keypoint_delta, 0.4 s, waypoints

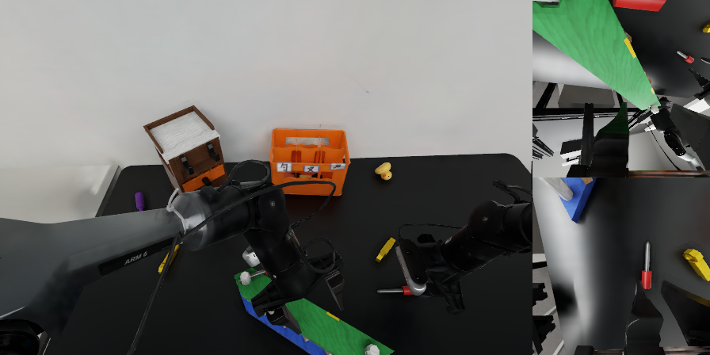R 279 581 205, -18 98 -3, 0 4 100, 29. L 56 471 129, 40 85 -34, 88 -27 38, 67. Camera 628, -3 76 65, 100 4 0

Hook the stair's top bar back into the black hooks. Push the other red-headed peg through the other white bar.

R507494504502502504503499513 L485508503497512532523480468
